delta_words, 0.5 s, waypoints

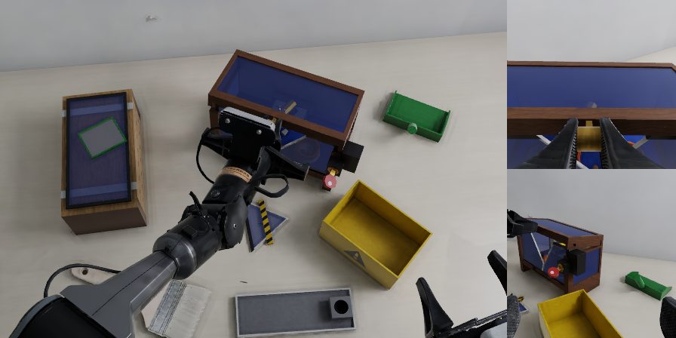R 271 732 211, -34 10 94, 94 -1 34, 100. L 27 767 458, 36 33 87, 93 0 -38, 16. Camera 950, 0 89 45, 100 0 0

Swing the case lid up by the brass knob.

R right 0 L right 28 up 98 away 70 tipaway 12 tipright 4 close 5
